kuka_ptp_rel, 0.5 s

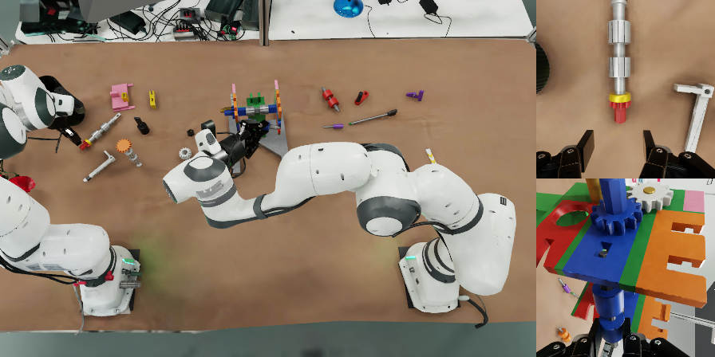R joints 66 51 21 -64 -74 60 26, 367 13 287, 70 -67 -26, 32 -4 95, 26. L joints 0 9 19 -139 0 147 59, 453 713 88, -2 2 -100, -62 -79 0, 50. Camera -177 3 1172, 39 0 -92, -1 -100 0

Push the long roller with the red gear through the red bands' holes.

R: PTP_REL {A1 -0.10, A2 0.01, A3 0.21, A4 0.01, A5 -0.14, A6 -0.10, A7 0.00}
R: GRIP(0.0)
L: GRIP(50.0)
